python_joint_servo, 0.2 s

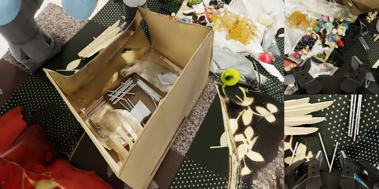R joints -150 -84 140 -146 -90 -144, 250 47 34, 0 0 -100, 10 99 0, 37. L joints -203 -118 115 -90 -90 19, 330 254 330, 2 -2 -100, -66 -75 0, 85. Camera 638 -353 615, -30 34 -89, 75 66 0
right.servo_j([-2.621, -1.462, 2.439, -2.544, -1.571, -2.521])
right.gripper.move(0.037)
left.servo_j([-3.542, -2.052, 2.015, -1.563, -1.576, 0.324])
left.gripper.move(0.085)

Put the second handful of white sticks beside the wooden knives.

right.servo_j([-2.629, -1.457, 2.443, -2.552, -1.572, -2.528])
